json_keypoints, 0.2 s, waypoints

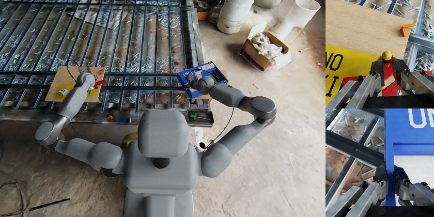R 642 -168 146, 55 27 -79, 44 -90 -1, 10. L 657 511 174, 63 23 -74, 41 -91 7, 13. Camera -197 8 1206, 51 -1 -86, 2 -100 3
{"right": {"points": [576.0, -200.4, 241.5, 634.9, -154.3, 146.5, 648.1, -181.2, 146.3]}, "left": {"points": [581.1, 483.6, 263.3, 663.4, 495.9, 175.3, 650.0, 525.8, 173.0]}}

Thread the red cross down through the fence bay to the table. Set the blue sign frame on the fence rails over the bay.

{"right": {"points": [563.5, -213.9, 245.7, 622.1, -167.8, 151.1, 632.3, -185.1, 151.1]}, "left": {"points": [586.6, 450.9, 262.3, 667.8, 464.5, 174.5, 660.1, 482.9, 172.5]}}
